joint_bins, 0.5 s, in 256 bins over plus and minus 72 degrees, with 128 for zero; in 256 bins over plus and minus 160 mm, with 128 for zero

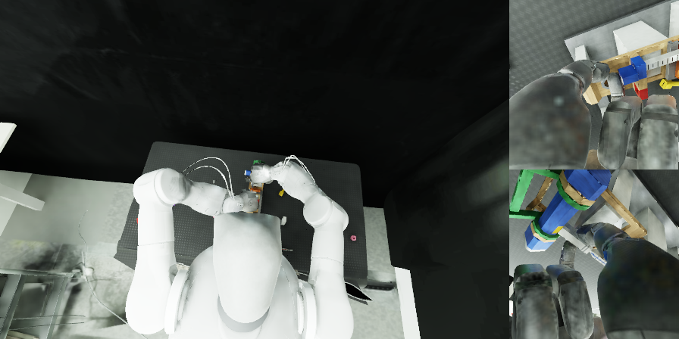R joints 95 -7 -53 46 -110 -46 28, 530 15 112, 28 25 -93, -8 -96 -28, 9, tips -38 -88 191, -36 -102 191, -21 -77 97, -3 -80 91, 17 -87 79. L joints 112 -13 -58 99 -113 -14 -17, 389 26 110, 26 11 -96, 45 -89 2, 3, tips -39 94 187, -38 102 188, -20 80 100, 0 82 92, 19 85 84. Camera 52 -12 1242, 43 2 -90, 10 -99 2

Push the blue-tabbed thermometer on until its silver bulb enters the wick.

128 128 128 128 128 128 128 59 126 131 130 128 127 128 128 128 128 128 128 128 128 128 128 128 128 128 128 128 128 128 9 128 128 128 128 128 128 128 128 128 128 128 128 128 128 128
